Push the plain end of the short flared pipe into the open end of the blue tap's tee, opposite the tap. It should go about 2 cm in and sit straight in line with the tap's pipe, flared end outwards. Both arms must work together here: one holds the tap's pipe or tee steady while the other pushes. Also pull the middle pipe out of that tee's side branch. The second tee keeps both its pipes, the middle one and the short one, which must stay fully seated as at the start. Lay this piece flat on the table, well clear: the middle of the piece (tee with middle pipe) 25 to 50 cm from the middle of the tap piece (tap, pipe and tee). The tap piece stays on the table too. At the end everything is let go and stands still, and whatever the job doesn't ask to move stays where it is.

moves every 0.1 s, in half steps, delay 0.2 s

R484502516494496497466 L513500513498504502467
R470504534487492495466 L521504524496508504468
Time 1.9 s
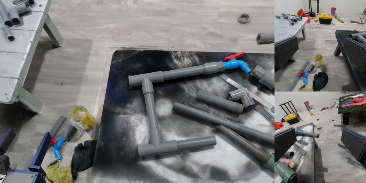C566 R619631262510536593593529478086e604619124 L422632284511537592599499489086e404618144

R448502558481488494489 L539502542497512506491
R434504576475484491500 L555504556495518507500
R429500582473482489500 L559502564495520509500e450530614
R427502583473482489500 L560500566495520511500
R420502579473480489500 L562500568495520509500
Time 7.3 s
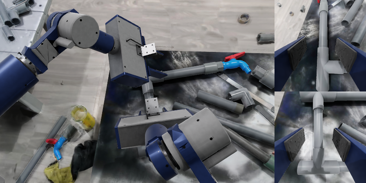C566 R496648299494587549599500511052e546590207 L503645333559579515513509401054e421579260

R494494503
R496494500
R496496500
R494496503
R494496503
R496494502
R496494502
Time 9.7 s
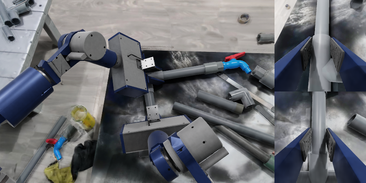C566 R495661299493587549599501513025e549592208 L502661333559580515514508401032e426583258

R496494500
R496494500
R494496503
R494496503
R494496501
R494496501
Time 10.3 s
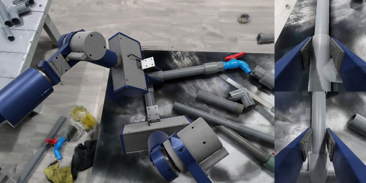C566 R495661299493587549599501513025e548592207 L502661333559580515514508401032e425583258

R494494503
R494494503
R496496500
R494496501
R494494503
R494494503
R494496501
R494496501
R496496502
R496494502
R494494501
R494496501
R494496503
R494496503
R494494503
R494494501
R496496500
R496484502 L500488500
R494470503 L500476500
R494460501 L498466498
R492452501 L498456500
R494460503 L498468500
R494472503 L500478502
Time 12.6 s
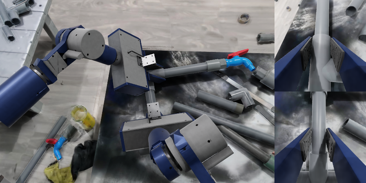C566 R496654299493587549599501513025e548592207 L502654332559580514514508401032e423583259

R497484490 L500490502
R497492488e503510494 Le500498502
R496498484
R497496490e508510499 Le500500500
R496496498e511502511 Le502500500
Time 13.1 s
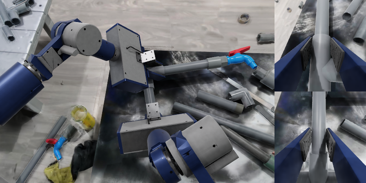C566 R496651296493587549599501513025e548593206 L502651332559580514514507401032e422582259

R499496488
R497494488e508512497 Le500500500
R498496482
R500496480
R498496480
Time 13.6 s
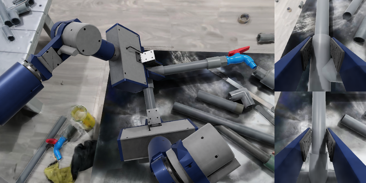C566 R496651293493587549599501513025e550596205 L502651332559580514514507401032e421582259

R497496490
R496496500
R496494502
R496496502
R496496502
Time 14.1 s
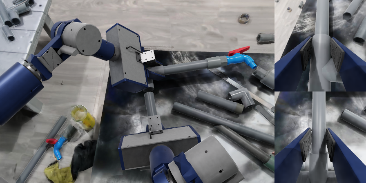C566 R496651290493587549599501513025e551599203 L502651332558580514514507401032e422582259

R494496503
R494496503
R496494502
R496494502
R496496502
R496496502
R496496502
R496496500
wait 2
Re507500507 Le500498500
R478500486
R479502488e496492504 Le500500500
R492500497e508496513 Le500500500
R476500487
R478500486e497490506 Le500500500
R459500474
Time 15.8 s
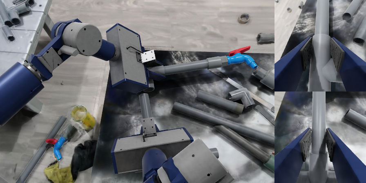C566 R492651288493587550599500513025e551597205 L502651332559580514514507401032e422582259

R468500481e486482504 Le500500500
R453500471
R468500481e484478502 Le500500500
R463508478
R478510486e491482505 Le500500500
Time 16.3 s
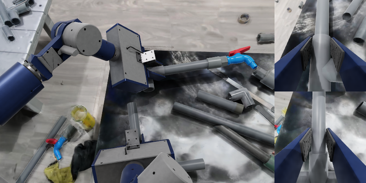C566 R481651281492587549599501514025e547592205 L502651332559580514514507401032e422582259

R468512479498500500490
R475526489
R489536495
R500530502
R500522500
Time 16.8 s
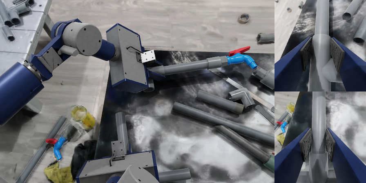C566 R476657277492587549599501513025e544588205 L502651332559580514514507401032e422582259

R500510500500500500525
R500502500500500500525
R500500500502500500516
hold
hold
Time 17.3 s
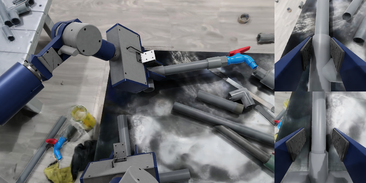C566 R476660277493587549599501513049e544588206 L502651332559580514514507401032e422582259

hold
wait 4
R500474500
R500448498
R525442511498488500500
R551442525498476500500
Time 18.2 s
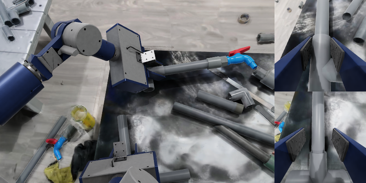C566 R476655278493586550599501513049e548591206 L502651332559580514514507401032e422582259

R583470543500468500500
R598498551500460500500
R605506557500458500500
R605504557500458500500
R605502559500458500500
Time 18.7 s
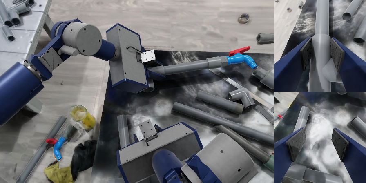C566 R497647288476587544588501547049e566602212 L502651332559580514514507401032e422582259

R607504559500458500500
R605502559498458500500
R603500557500458500500e571474542
R597498554500460502500e559468540
R590500548498464500500
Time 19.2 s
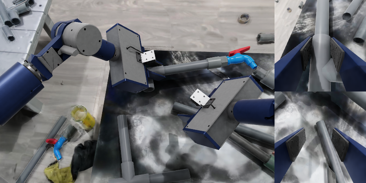C566 R524647304460587530561500580049e589602223 L502651332559580514514507401032e422582259

R562498535498476500500
R541498524500486500500
R517498510500492502500
R504498502
hold
